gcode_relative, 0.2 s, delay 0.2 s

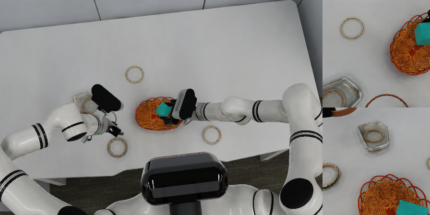R 356 -10 74, 28 58 -77, 90 -43 1, 46. L 309 171 162, 19 -20 -96, -71 -71 1, 3. Camera 17 49 1366, 27 -3 -96, -12 -99 0

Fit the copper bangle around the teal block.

T1 G91 G1 X-0.1 Y2.4 Z-3.7 A0.0 B0.0 C0.0 S40.5
T2 G91 G1 X0.0 Y0.0 Z0.0 A0.0 B0.0 C0.0 S0.0
